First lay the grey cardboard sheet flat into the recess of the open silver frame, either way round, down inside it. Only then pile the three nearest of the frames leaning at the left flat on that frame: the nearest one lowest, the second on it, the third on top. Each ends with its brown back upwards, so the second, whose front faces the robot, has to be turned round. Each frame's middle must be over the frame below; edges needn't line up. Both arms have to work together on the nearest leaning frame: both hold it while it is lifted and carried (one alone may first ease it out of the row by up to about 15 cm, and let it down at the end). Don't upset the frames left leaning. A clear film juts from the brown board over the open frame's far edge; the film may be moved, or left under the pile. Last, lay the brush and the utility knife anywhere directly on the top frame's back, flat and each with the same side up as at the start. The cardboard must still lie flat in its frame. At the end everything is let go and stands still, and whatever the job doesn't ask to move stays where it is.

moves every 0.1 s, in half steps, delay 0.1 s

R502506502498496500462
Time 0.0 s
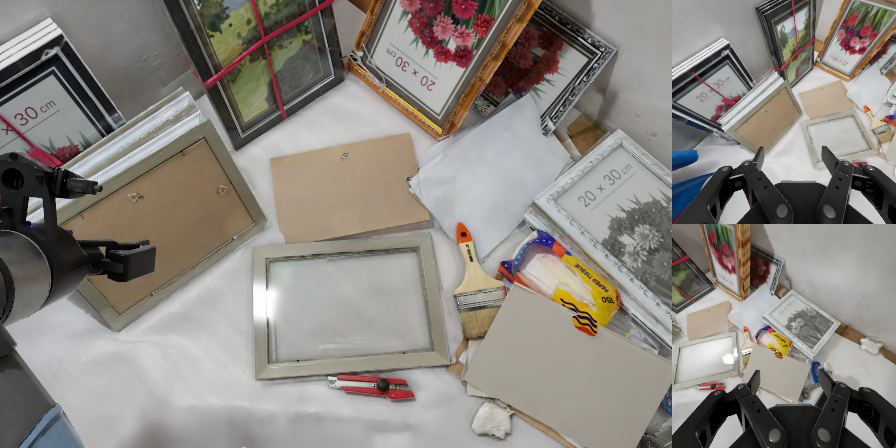C568 R608646271506589545599501486087 L428641297506587548599501486088

R503512504496492503462
R506532509490480504462
R509550517485470506490
R516576524477454510474
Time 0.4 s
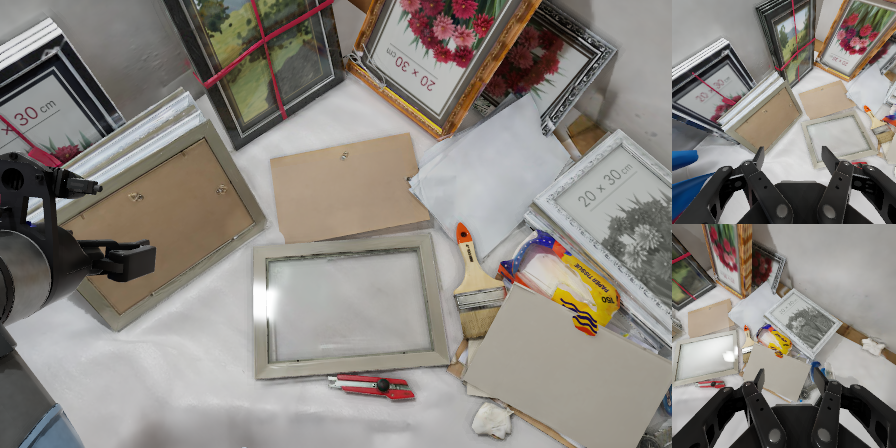C568 R609648272503590543600501491061 L428641297506587548599501486088

R521598531470442515489
R526622538462428518500
R531636544457416521500
R536650545453410524500
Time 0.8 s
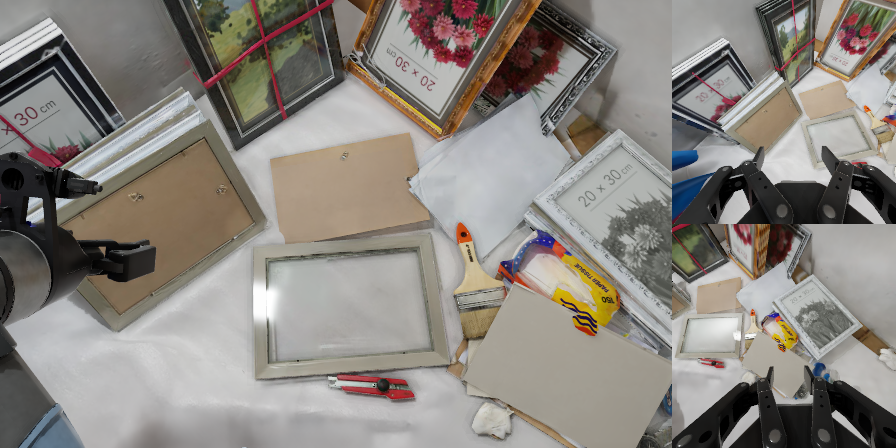C568 R611661276489595528598507516050 L428641297506587548599501486088

R538656547451404526500
R537660543451404526500
R537662541451406526500
R533662531455410525500
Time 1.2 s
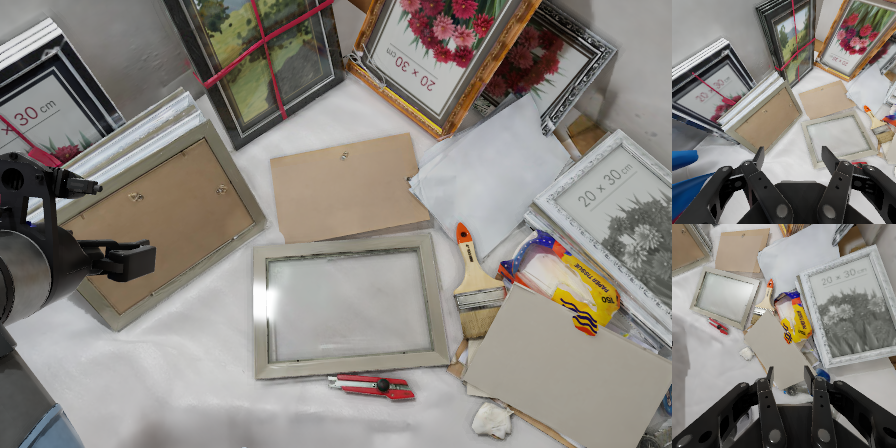C568 R615677281475597504587521546050 L428641297506587548599501486088

R530662526457416523500
R525654514461424520500
R524646508464432518500
R519626503472444515500
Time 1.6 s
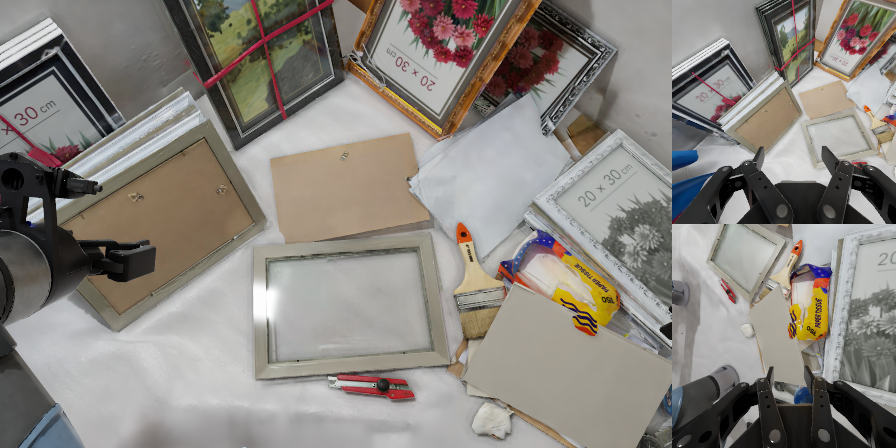C568 R619696284469592476563538567050 L428641297506587548599501486088

R514608500476452512500
R510582498483464509500
R508560499487474506500
R504538499492484503500
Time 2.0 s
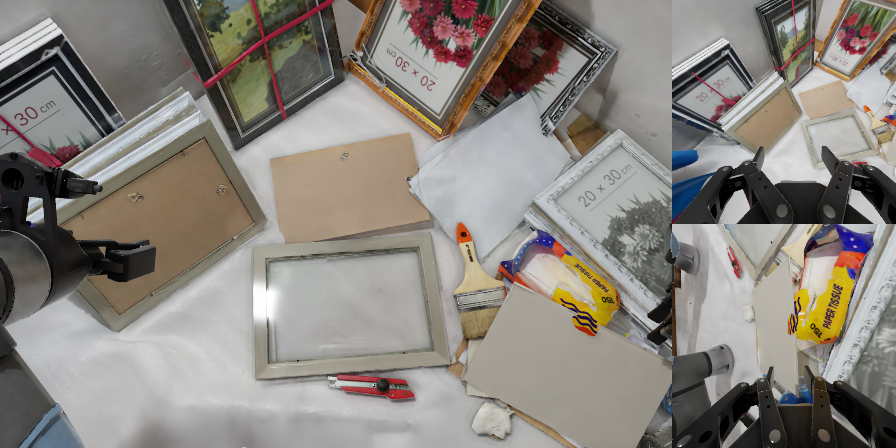C568 R621710284471587460546549574050 L428641297506587548599501486088

R502522500494490503500
R502512502
R500506502
hold
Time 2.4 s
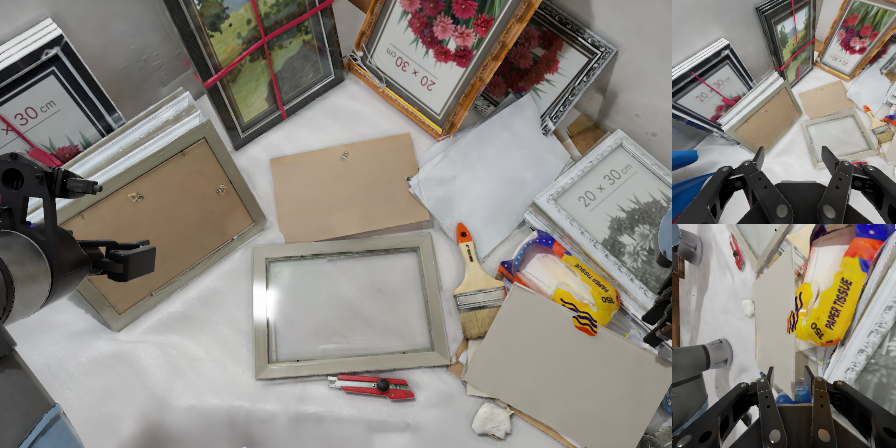C568 R621713284472586457542552575050 L428641297506587548599501486088

hold
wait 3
R497510496500500498494
R494520491500502498494
R489542480499502496494
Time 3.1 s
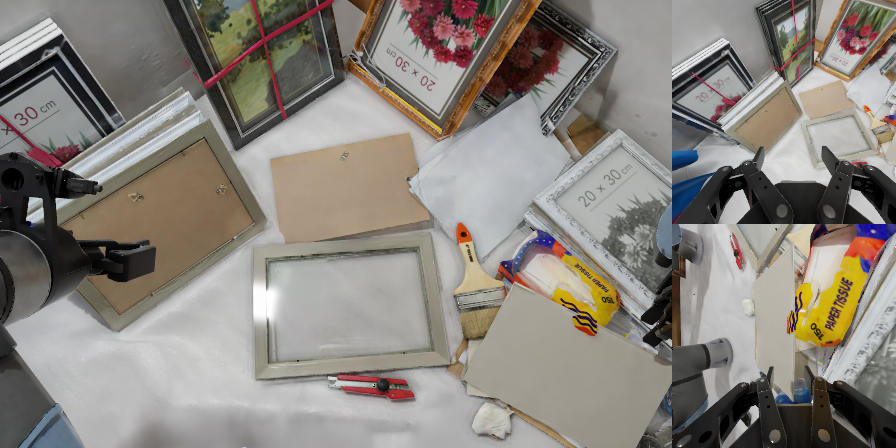C568 R621714284472585456541552575050 L428641297506587548599501486088

R483562468
R480568465
R478570463
R480560467
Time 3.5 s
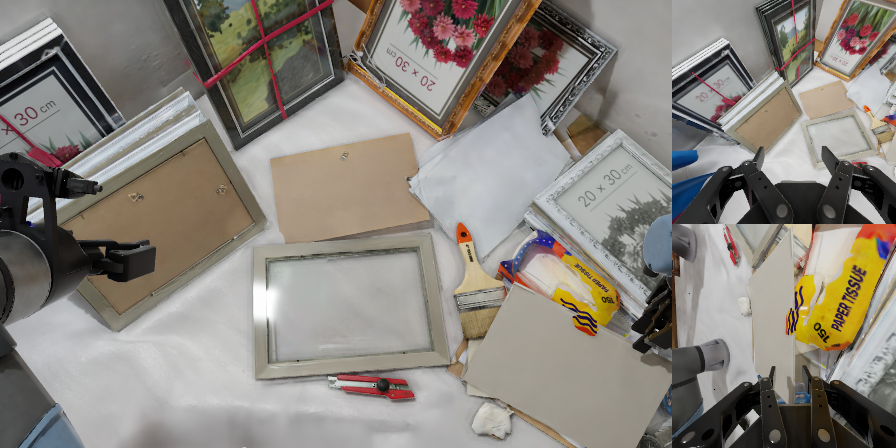C568 R619721281473586456542552575044 L428641297506587548599501486088

R483550472
R487534480
R492522487
R495512493500502500460
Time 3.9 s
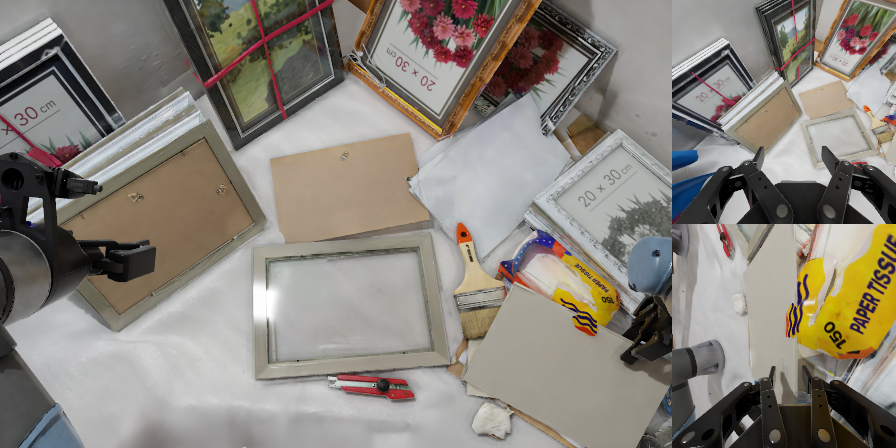C568 R617727278473586456542552575044 L428641297506587548599501486088

R497504496500502500460
R497502496500502500460
hold
R500500498500500500467
